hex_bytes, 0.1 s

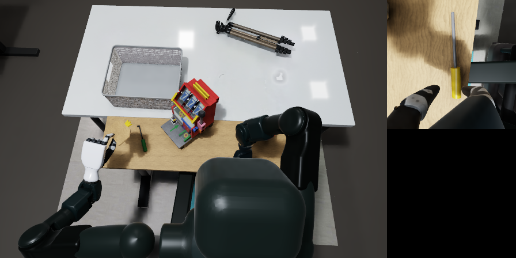R 197 1074 288, 14 99 8, 4 7 -100, 30, tips -29 56 215, -22 102 208, -28 67 143, -46 80 131, -69 90 130. L -322 909 360, 51 16 85, -26 -91 33, 4, tips 10 82 216, 3 108 212, 16 73 152, 34 84 140, 58 94 142. Camera 1137, -1 92 39, 100 1 0

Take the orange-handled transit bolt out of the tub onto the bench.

85F79E7C57E78248E89EA800800800800800800800800800800800800800800800800800800800800800FFF800800800800800800800800800800800800800800800
